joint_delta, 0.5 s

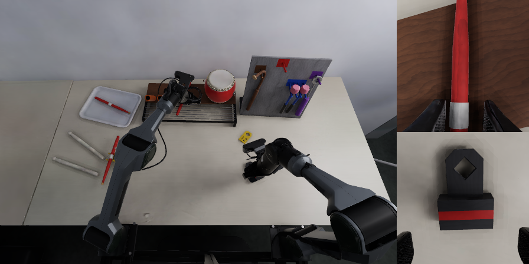R joints 23 90 -45 1 51 -3, 226 -212 73, -1 0 -100, 42 -91 -1, 82. L joints -23 148 -131 10 50 -10, 581 92 59, 51 -3 -86, -28 -95 -13, 27. Camera 0 0 850, 45 3 -89, 2 -100 -2

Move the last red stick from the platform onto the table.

R500500500500500500499 L500502499499494500473
